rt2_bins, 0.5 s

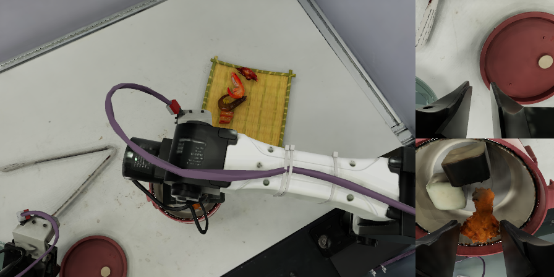R 222 -12 163, 11 -3 -99, -45 -90 -2, 47. L 243 309 75, 30 -31 -90, -70 -71 1, 22. Camera 158 2 775, 23 -14 -96, -48 -88 1

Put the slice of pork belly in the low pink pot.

0 128 128 129 128 128 127 76 128 128 128 128 128 128 193
